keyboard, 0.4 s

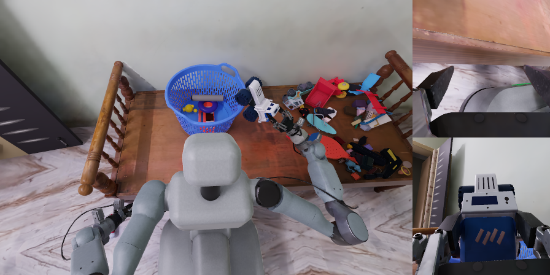R 303 721 579, -74 -44 51, 59 -7 81, 62. L -343 1064 234, 44 64 64, 86 -51 -8, 91. Camera 1117, 0 86 51, 100 0 0

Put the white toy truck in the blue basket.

R> a41 r26 w35 i1 q6 l4 x41 L> a31 f47 s16 k3 q2 j2
